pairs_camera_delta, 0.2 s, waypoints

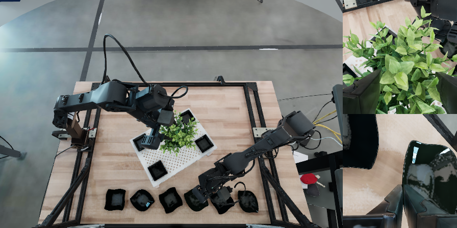R 143 352 795, -29 76 58, -72 22 -66, 2. L 1 62 629, 62 49 61, -30 87 -39, 52. Camera 930, -1 -43 -91

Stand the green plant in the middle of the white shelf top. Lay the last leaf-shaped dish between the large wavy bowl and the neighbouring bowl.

R: position x=+0 y=+6 z=+14 rotation rx=+0.1 ry=-0.1 rz=-0.1 grip=-2 | L: position x=+1 y=+8 z=+14 rotation rx=+0.5 ry=-2.6 rz=+1.3 grip=-39
